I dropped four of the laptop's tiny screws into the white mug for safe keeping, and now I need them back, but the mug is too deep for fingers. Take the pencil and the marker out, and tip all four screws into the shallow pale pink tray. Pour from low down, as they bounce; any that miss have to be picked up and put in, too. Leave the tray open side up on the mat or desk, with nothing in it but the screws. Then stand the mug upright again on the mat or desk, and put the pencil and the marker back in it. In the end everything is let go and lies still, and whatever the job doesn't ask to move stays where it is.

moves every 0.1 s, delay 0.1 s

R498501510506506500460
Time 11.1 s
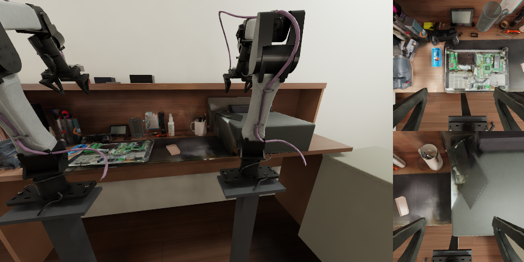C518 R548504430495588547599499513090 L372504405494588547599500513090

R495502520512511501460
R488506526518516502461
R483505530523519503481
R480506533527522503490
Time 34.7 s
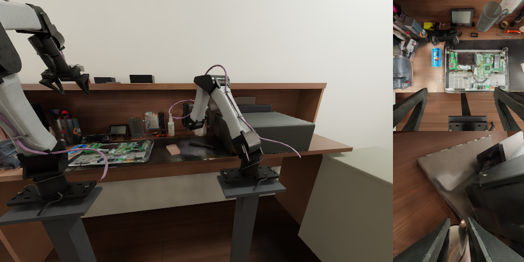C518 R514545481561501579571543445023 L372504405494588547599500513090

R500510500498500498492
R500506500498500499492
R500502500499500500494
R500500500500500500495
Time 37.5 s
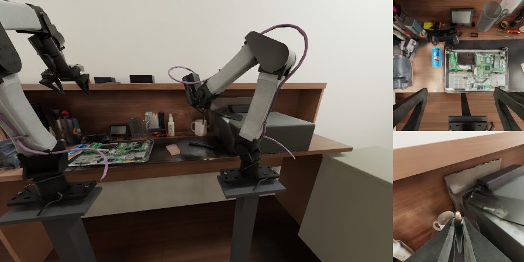C518 R513518446534518592592513464009 L372504405494588547599500513090

R491514482480485487500
R490510483481484488500
R489507483482484488500
R491507483482484488500
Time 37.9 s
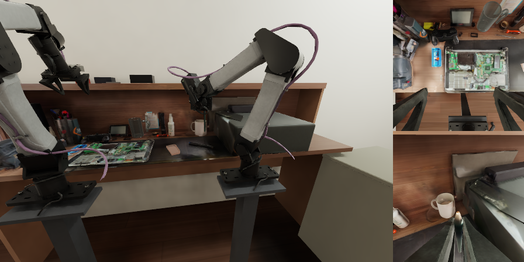C518 R510524442523534591597494477009 L372504405494588547599500513090

R490507482482484488500
R490506482482484488500
R490505482482484488500
R491505482482484488500
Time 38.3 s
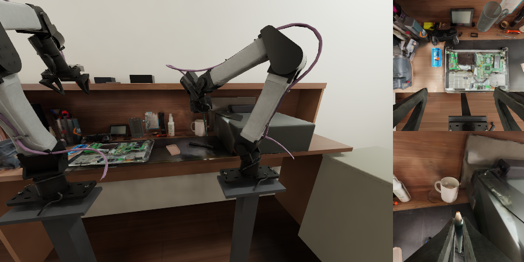C518 R507527438515549586598480495009 L372504405494588547599500513090

R491506482482484488500
R491510483482484487500
R490513483482483487500
R490517484481483486500
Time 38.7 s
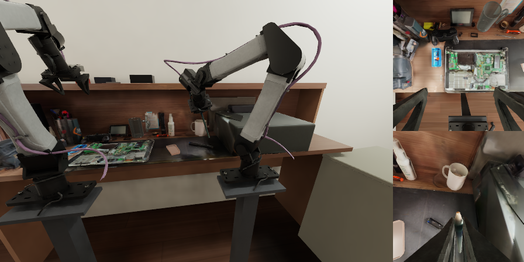C518 R504530434509563577594470514009 L372504405494588547599500513090

R491517485481484487500
R491518488482484487500
R492520489482485487500
R492522490482485487500
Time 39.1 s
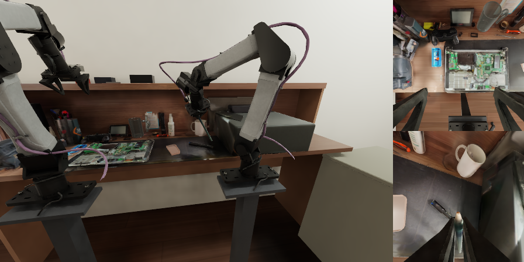C518 R501536430507576564586463535009 L372504405494588547599500513090

R493523491481486487500
R494524491481486487500
R494524491481486488500
R495524491481486488500
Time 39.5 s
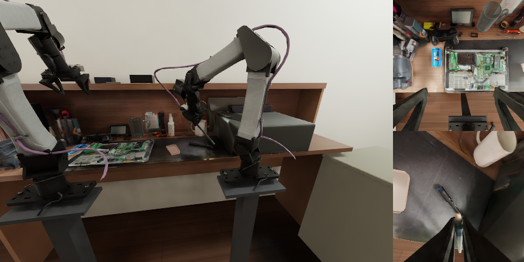C518 R498545428510587549575461554009 L372504405494588547599500513090

R495523491481486487500
R495523491481486487500
R496523490481486487500
R498524489480486486500
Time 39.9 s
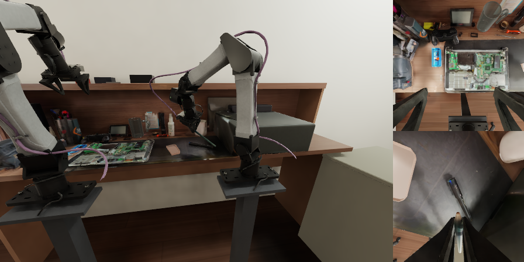C518 R495554427515593533563465570009 L372504405494588547599500513090

R498524489480486486500
R498524489480486486500
R499523489479486486500
R499521489482487487500
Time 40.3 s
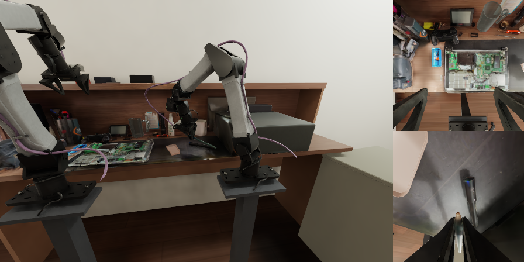C518 R492564426524596517549473583009 L372504405494588547599500513090

R499519490484489489500
R501514490487491491500
R503510492491494493500
R504507493494496495500
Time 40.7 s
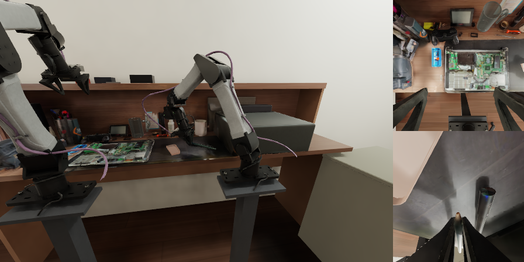C518 R490572426530595507539481590009 L372504405494588547599500513090

R504506493496497496500
R503506494497498496500
R503507495497498497500
R503508494497498497500
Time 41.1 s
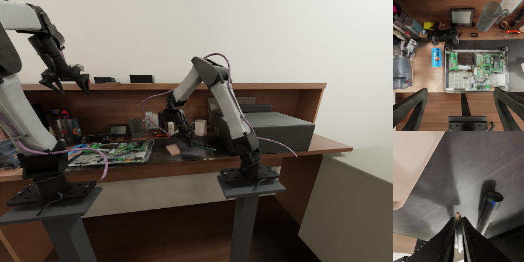C518 R491574425532595505538482591009 L372504405494588547599500513090

R504508494497498497500
R505507493497499497500
R506505492497499496500
R506503492497499496500
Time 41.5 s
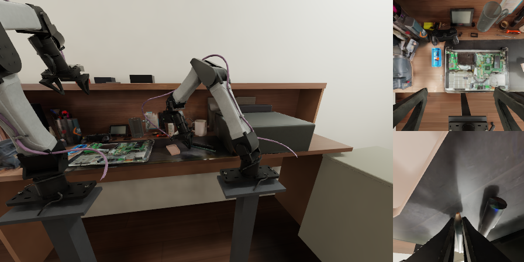C518 R490576426532595505537482591009 L372504405494588547599500513090

R506502492497499496500
R506501492497499496500
R506501492497499497514
R506501493497499497511
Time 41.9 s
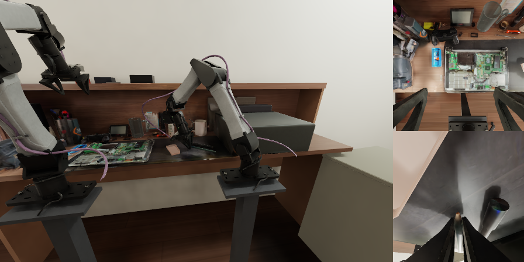C518 R490576425532595505537483591011 L372504405494588547599500513090

R506500493498499497507
R504500495498499498500
R503500497
hold
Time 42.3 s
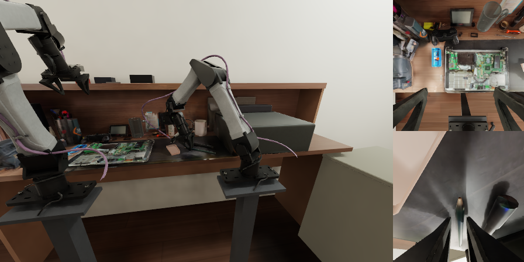C518 R491577424534594503536484592020 L372504405494588547599500513090

hold
hold
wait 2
R501491499500501499500
R501481498
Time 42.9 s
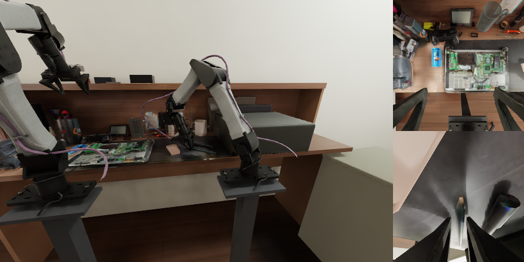C518 R492577423535594503536484592020 L372504405494588547599500513090

R498471504502502502500
R492461512507504506500
R491464523513508512500
R493469530518511516500
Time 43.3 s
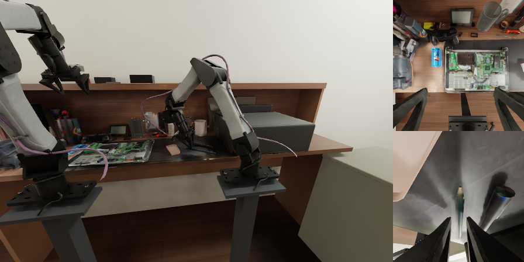C518 R492572423535593502536484592020 L372504405494588547599500513090

R498476536521514519500
R500483539522516520500
R499485542524516520540
R496483544525516521540
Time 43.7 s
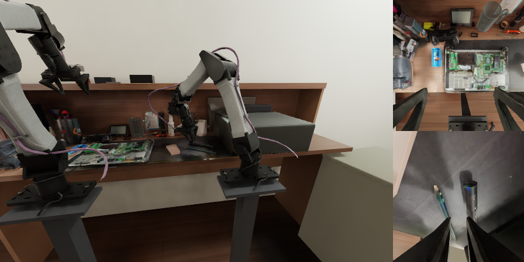C518 R494568429526596510547479586020 L372504405494588547599500513090

R495481546526516522540
R495479547527517522530
R495478548527517523521
R495477548528517523507
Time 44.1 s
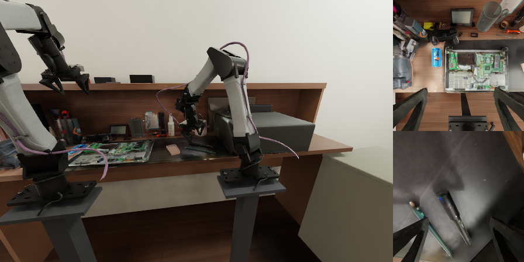C518 R497568438513596525564473572085 L372504405494588547599500513090

R496475549528517523500
R496473550528517523500
R496470551529517523500
R496468551529517523500
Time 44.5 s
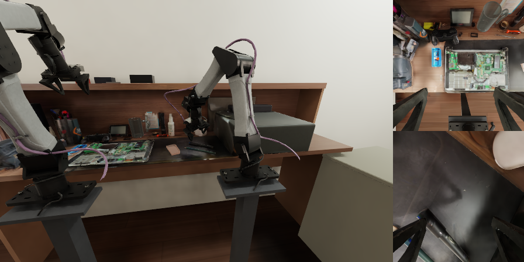C518 R500568446504592540578472556088 L372504405494588547599500513090

R497467551530517523500
R498464552530517524500
R499463551531517524500
R500460552531518524500
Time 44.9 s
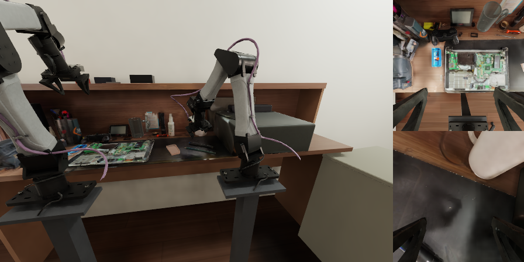C518 R502568454498584555589476540088 L372504405494588547599500513090

R500459550531517523500
R500461547529516522500
R500466540525514519500
R501472535522512516500
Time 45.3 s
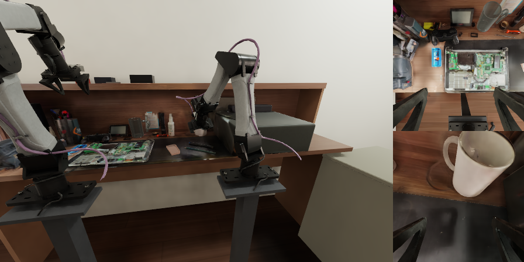C518 R504564464495571570596484523088 L372504405494588547599500513090

R501475530519511514500
R502477527517510513500
R503476525517509512500
R503477522515508511500
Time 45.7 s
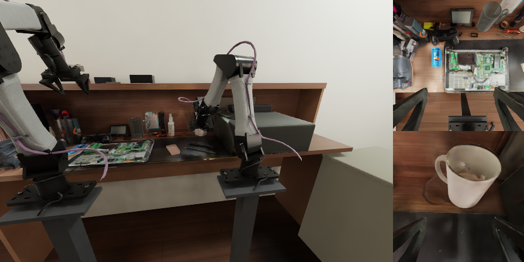C518 R505563469495564577598490514088 L372504405494588547599500513090

R503481519513507509500
R503483518512506508500
R503484516511506507500
R502483514510505506500
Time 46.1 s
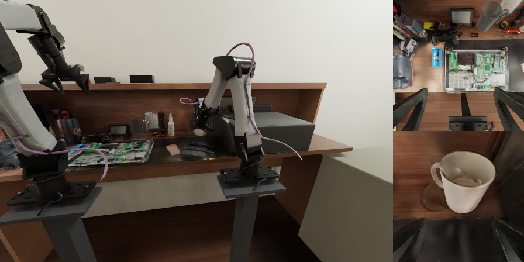C518 R506563471496560580599493511088 L372504405494588547599500513090

R501481513509504506500
R500480513509504506500
R500481513509504505500
R500481513509504505500
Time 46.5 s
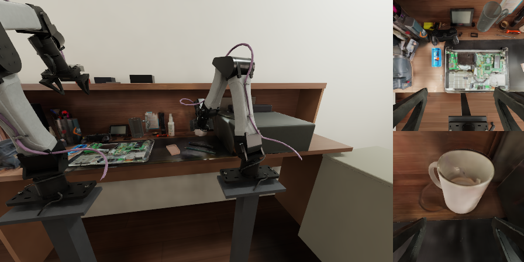C518 R506564471496560580599494509088 L372504405494588547599500513090

R500482512509503505500
R499484510507502504500
R499488507505501503500
R498493504503500502500
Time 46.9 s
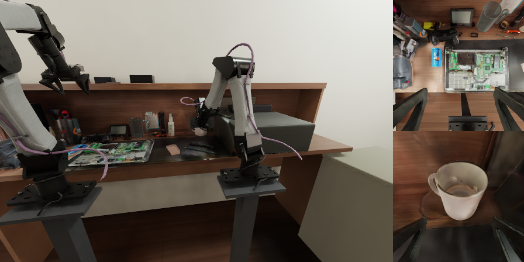C518 R506561473497555583600497506088 L372504405494588547599500513090

R498495503
R499497502
hold
hold
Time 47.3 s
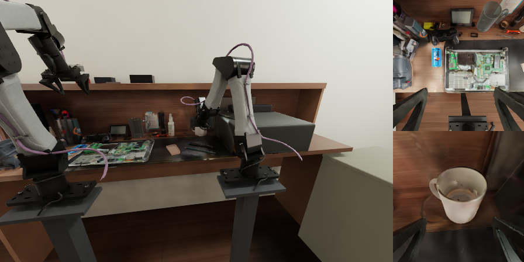C518 R506559474496553585600498506088 L372504405494588547599500513090

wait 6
R498499505503498500500
R497498511507497501500
R497501519510495501500
R498507523512494501500
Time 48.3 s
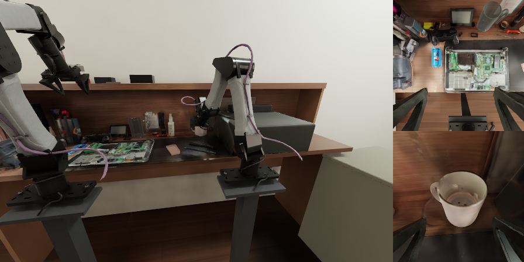C518 R506559476495550586600499507088 L372504405494588547599500513090

R498509525513493501500
R497507525514493501500
R494502525514492501500
R493497523514492502500
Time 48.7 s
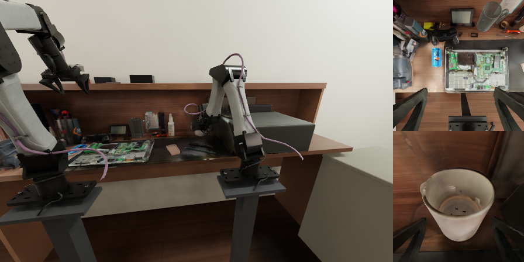C518 R507566483491543590599498511088 L372504405494588547599500513090

R493494516511494502500
R494495512510495501500
R494498510508495501500
R496502510507496500500
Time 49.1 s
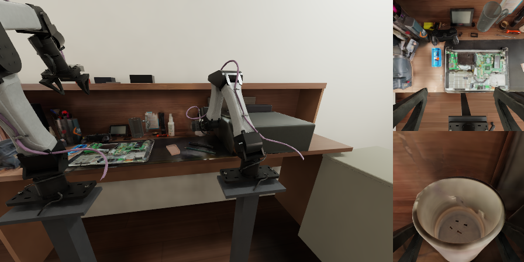C518 R506566489486534593599499515088 L372504405494588547599500513090

R498504507505497500500
R499505504503498499500
R499505503502498499500
R499504503
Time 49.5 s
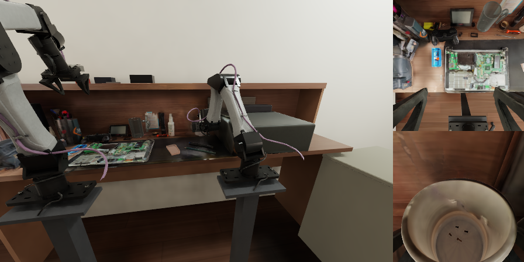C518 R506567491484531594598499518088 L372504405494588547599500513090

R499505501
R499505500
R499505499
R499504499
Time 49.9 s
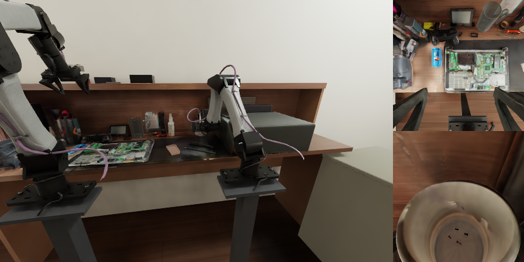C518 R506567492483530594598498518088 L372504405494588547599500513090

R499504499500499500460
R499504499500499500460
R499503499500499500460
R499503499500500500460
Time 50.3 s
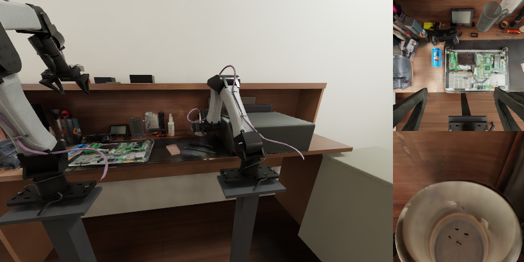C518 R506567492483529594598498519082 L372504405494588547599500513090

R500502499501500500460
R499499500
hold
hold
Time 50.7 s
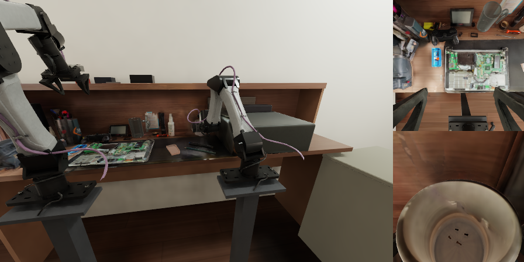C518 R506567492483528594598498519082 L372504405494588547599500513090

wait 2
R499492498501500500490
R499484495
R496473489
R494461483499499501490
R488458475494497503490
R484457471491496505490
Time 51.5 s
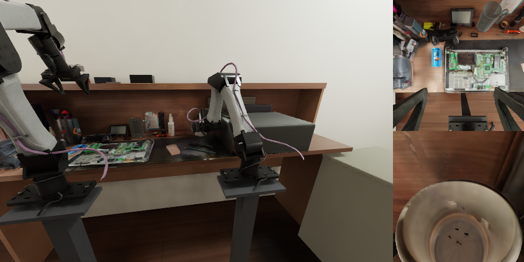C518 R506566488482534592598497520082 L372504405494588547599500513090

R481457470489495508490
R479460468487494509490
R479466466485494510490
R479471463483494509490
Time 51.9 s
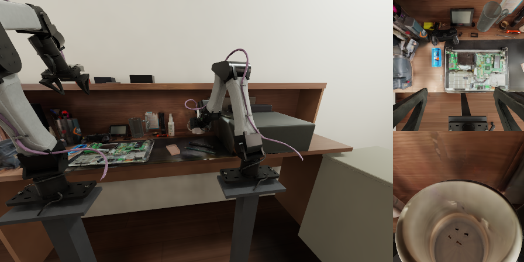C518 R501560478476548584597503525082 L372504405494588547599500513090

R479474460481494509490
R479474459481494509490
R478471459481495510490
R477467460482495511490
